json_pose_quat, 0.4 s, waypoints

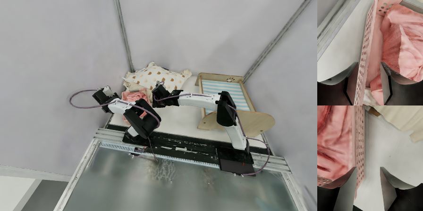R 243 228 111, 56 46 -69, 39 -88 -27, 37. L 199 485 124, 78 23 -58, 50 -80 34, 35. Camera -241 126 734, 61 10 -79, 16 -99 0
{"right": {"position": [0.243, 0.228, 0.111], "rotation": [0.200, -0.908, -0.141, -0.341], "gripper": 0.037}, "left": {"position": [0.199, 0.485, 0.124], "rotation": [0.032, 0.832, 0.316, 0.456], "gripper": 0.035}}

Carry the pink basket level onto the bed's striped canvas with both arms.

{"right": {"position": [0.246, 0.244, 0.116], "rotation": [0.215, -0.897, -0.125, -0.366], "gripper": 0.036}, "left": {"position": [0.211, 0.486, 0.128], "rotation": [0.037, 0.828, 0.257, 0.497]}}
